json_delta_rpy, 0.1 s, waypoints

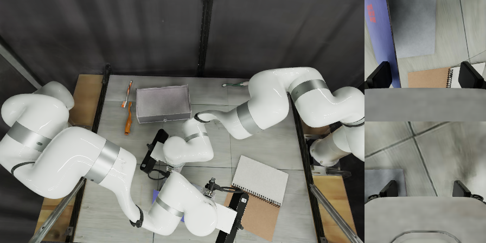R -91 79 5, 4 -1 -100, 93 -35 4, 89. L -232 -24 132, 26 -11 -96, 90 -34 28, 89. Camera -344 56 984, 44 1 -90, 4 -100 1

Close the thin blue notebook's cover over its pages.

{"right": {"position": {"x": 61.5, "y": -27.4, "z": 27.3}, "rotation": {"roll": 0.2, "pitch": 0.2, "yaw": -0.4}}, "left": {"position": {"x": 54.4, "y": -6.7, "z": -48.9}, "rotation": {"roll": 1.7, "pitch": 3.1, "yaw": 0.5}}}
